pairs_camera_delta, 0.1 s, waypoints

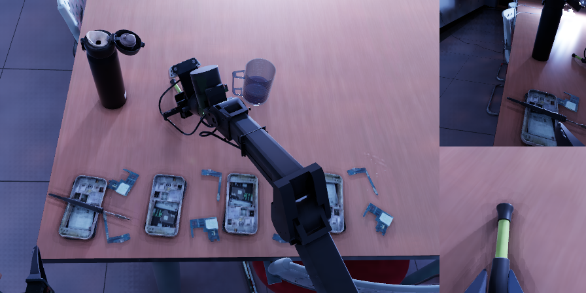R -88 -122 1061, -44 -24 86, 86 -40 32, 14. L -358 186 717, -8 -78 62, 100 -8 3, 88. Camera 868, 6 -51 -86

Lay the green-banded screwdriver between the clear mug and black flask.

R: position x=+2 y=-2 z=+6 rotation rx=+1.0 ry=+0.9 rz=+1.1 grip=-14 | L: position x=+0 y=+0 z=+0
